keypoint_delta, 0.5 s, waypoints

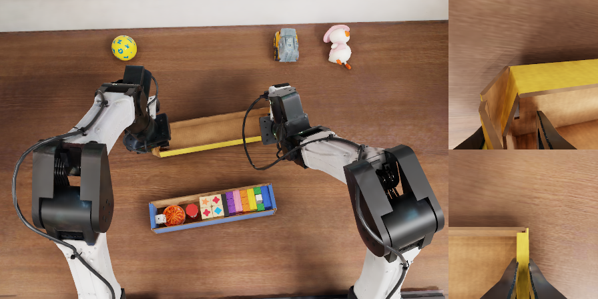R 126 870 422, -11 78 61, 98 -1 19, 9. L -155 873 354, 19 98 1, 96 -19 20, 30. Camera 896, 0 93 37, 100 0 0

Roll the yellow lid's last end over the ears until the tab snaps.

R499499501509501499493502496 L518492508480508504470499502
